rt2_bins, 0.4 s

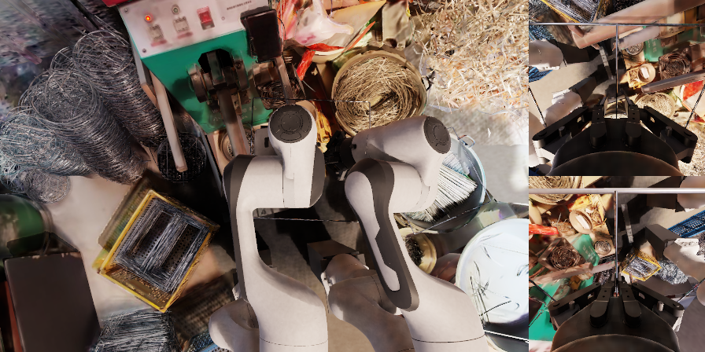R 394 -79 915, 8 44 -90, -98 19 0, 5. L 406 -11 923, -3 -14 -99, 98 -19 -1, 36. Camera 285 96 1752, 10 -1 -99, -15 -99 0

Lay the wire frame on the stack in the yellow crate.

0 128 128 128 128 128 128 255 128 128 128 128 128 128 146
